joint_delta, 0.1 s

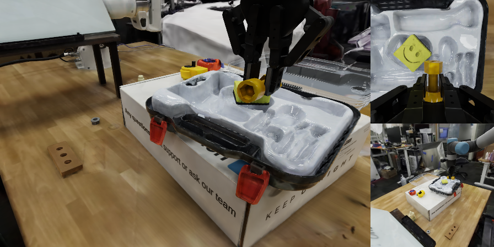R joints -221 -74 102 -117 -90 -34, 511 -266 218, -1 0 -100, -11 -99 0, 20. Camera 208 -388 331, 66 56 -51, 64 -77 -1

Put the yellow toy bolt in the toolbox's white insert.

R490501498496498464480
